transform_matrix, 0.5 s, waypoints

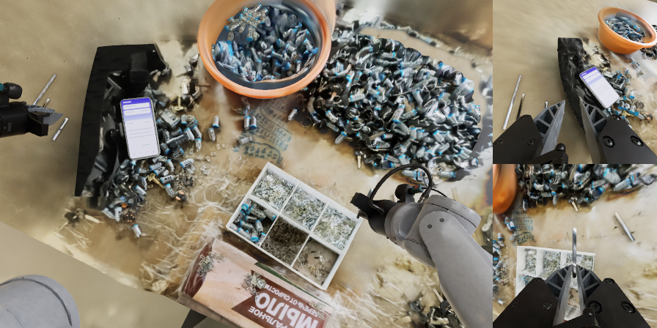R 411 -163 123, 19 29 -94, -4 -95 -30, 5. L 301 535 150, 60 -13 -79, -1 -99 15, 23. Camera 161 -11 953, 27 13 -95, 44 -90 0
right matrix: 0.981 -0.044 0.189 0.411 -0.098 -0.952 0.289 -0.163 0.167 -0.302 -0.938 0.123; gripper: 0.005
left matrix: 0.801 -0.013 0.598 0.301 0.078 -0.989 -0.127 0.535 0.593 0.149 -0.791 0.150; gripper: 0.023

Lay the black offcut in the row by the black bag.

right matrix: 0.955 -0.066 0.290 0.364 -0.240 -0.745 0.623 0.030 0.175 -0.664 -0.727 0.148; gripper: 0.000
left matrix: 0.813 -0.131 0.567 0.325 0.225 -0.828 -0.513 0.345 0.537 0.545 -0.644 0.158; gripper: 0.024
